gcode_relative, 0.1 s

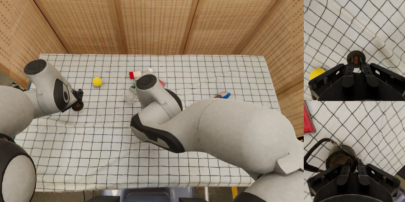R 436 -26 62, -14 -16 -98, -66 -72 21, 15. L 514 379 72, 0 0 -100, -64 77 0, 13. Camera 218 11 858, 38 -1 -92, 3 -100 2

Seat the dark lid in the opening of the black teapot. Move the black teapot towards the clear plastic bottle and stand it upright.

T1 G91 G1 X-0.3 Y0.5 Z-3.0 A0.0 B0.0 C0.0 S0.0
T2 G91 G1 X0.0 Y0.0 Z0.0 A0.0 B0.0 C0.0 S0.1
